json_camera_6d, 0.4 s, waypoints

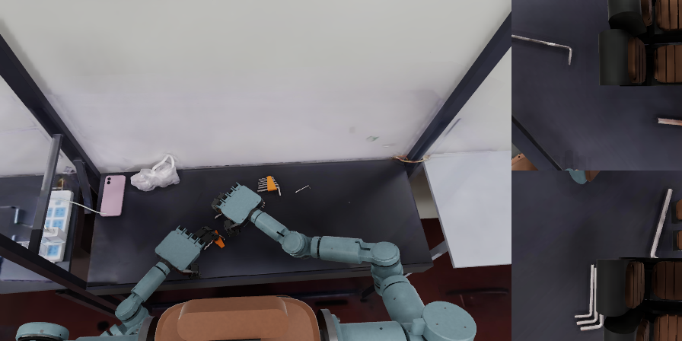R -77 162 1312, 14 59 80, 38 71 -59, 78, tips -75 -64 115, -95 -153 119, -72 -167 115, -14 -82 62, 6 -92 54. L -184 282 1270, -4 60 80, 21 -78 59, 117, tips -80 58 118, -106 188 105, -82 202 100, -12 82 61, 8 92 53. Camera 1284, 1 -45 -89
{"right": {"position": [-0.077, 0.162, 1.312], "rotation": [0.914, -0.386, 0.124, 0.381, 0.713, -0.589], "gripper": 0.078, "thumb": [-0.075, -0.064, 0.115], "index": [-0.095, -0.153, 0.119], "middle": [-0.072, -0.167, 0.115], "ring": [-0.014, -0.082, 0.062], "little": [0.006, -0.092, 0.054]}, "left": {"position": [-0.184, 0.282, 1.270], "rotation": [-0.977, -0.188, 0.098, 0.209, -0.776, 0.595], "gripper": 0.117, "thumb": [-0.080, 0.058, 0.118], "index": [-0.106, 0.188, 0.105], "middle": [-0.082, 0.202, 0.100], "ring": [-0.012, 0.082, 0.061], "little": [0.008, 0.092, 0.053]}}

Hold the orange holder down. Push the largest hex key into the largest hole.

{"right": {"position": [-0.083, 0.161, 1.311], "rotation": [0.930, -0.352, 0.110, 0.345, 0.726, -0.595], "gripper": 0.077, "thumb": [-0.075, -0.064, 0.115], "index": [-0.094, -0.153, 0.119], "middle": [-0.072, -0.167, 0.115], "ring": [-0.014, -0.082, 0.062], "little": [0.006, -0.092, 0.054]}, "left": {"position": [-0.185, 0.284, 1.271], "rotation": [-0.978, -0.190, 0.090, 0.205, -0.773, 0.601], "gripper": 0.117, "thumb": [-0.079, 0.058, 0.118], "index": [-0.105, 0.188, 0.105], "middle": [-0.082, 0.202, 0.100], "ring": [-0.012, 0.082, 0.061], "little": [0.008, 0.092, 0.053]}}
